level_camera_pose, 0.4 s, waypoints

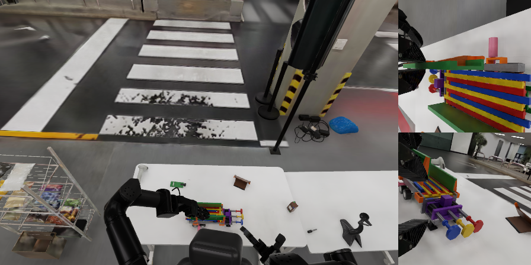R 309 1264 406, -51 39 77, 47 87 -14, 59. L 88 1214 475, 71 70 -1, 0 1 100, 9. Camera 1398, 2 72 69, 100 -3 0
R577816352449539577547587486059 L522803369571570499500501600009

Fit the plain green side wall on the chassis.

L521807369571570499500501600000
